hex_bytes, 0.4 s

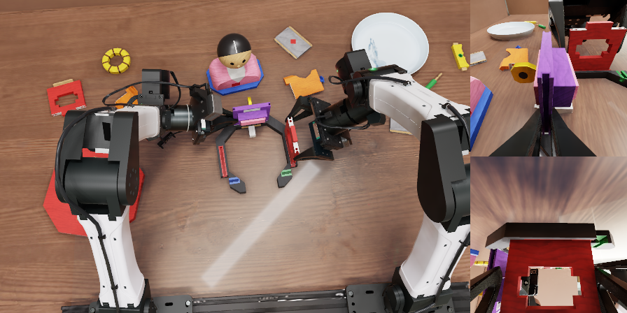R 114 795 316, -69 71 -13, 17 -2 -99, 87. L -19 805 369, 95 28 12, 11 3 -99, 9. Camera 850, -2 94 33, 100 2 0

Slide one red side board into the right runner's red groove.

7EC7F97B583D7FA7E500288B79C7BF7E184F8619A4
